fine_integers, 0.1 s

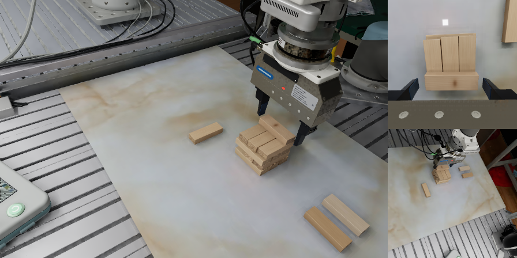R 441 50 78, 0 0 -100, -4 -100 0, 93. Camera 836 300 443, -46 -59 -67, -82 57 6
44082,5032,7820,-31404,647,50,9263

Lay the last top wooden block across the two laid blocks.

44082,5031,7607,-31400,648,93,9092
